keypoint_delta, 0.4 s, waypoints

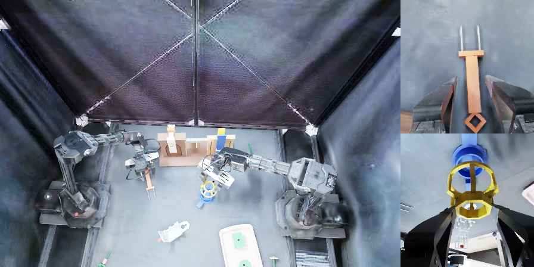R 48 1138 317, -21 94 -27, 79 1 -61, 43. L -231 1240 384, 19 75 -63, -96 0 -29, 37. Camera 1267, 1 90 44, 100 -1 0

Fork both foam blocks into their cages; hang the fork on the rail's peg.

R500500500534500473466500526 L503511489502501502494501498
